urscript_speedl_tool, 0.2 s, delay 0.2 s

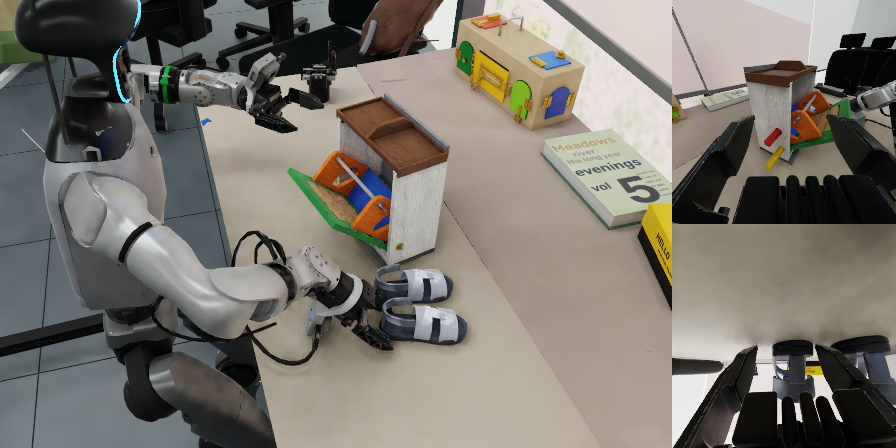R 82 756 608, 69 73 -5, 6 1 100, 64. L -51 585 933, 85 -2 -53, -53 0 -85, 79. Camera 767, 0 67 75, 100 0 0

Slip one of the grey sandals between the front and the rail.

speedl(in_tool([0.007, 0.001, 0.008, 0.00, 0.00, 0.00]), a=5) # right
rq_move(50) # right
speedl(in_tool([0.000, 0.000, 0.000, 0.00, 0.00, 0.00]), a=5) # left
rq_move(1) # left
